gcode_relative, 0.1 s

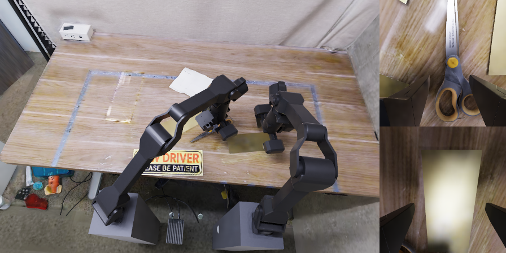R 308 -265 47, 3 1 -100, -98 -18 -3, 86. L 340 -83 41, -2 2 -100, 84 55 0, 47. Camera -103 3 838, 48 1 -88, 7 -100 2

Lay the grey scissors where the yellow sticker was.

T1 G91 G1 X0.0 Y0.0 Z0.0 A0.0 B0.0 C0.0 S86.0
T2 G91 G1 X0.8 Y0.0 Z-4.7 A-0.1 B0.0 C0.2 S47.6
